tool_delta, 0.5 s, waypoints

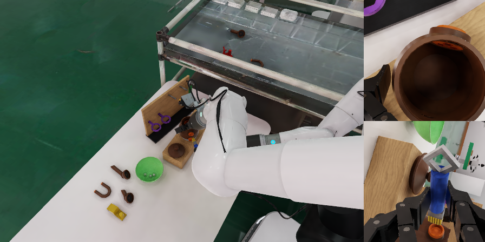R 67 814 477, -94 33 6, -34 -93 -12, 16. L 26 839 608, -23 86 45, 89 0 45, 96. Camera 928, 0 79 61, 100 0 0

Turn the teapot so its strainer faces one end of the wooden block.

R500500501500500500485 L492498506500500500495
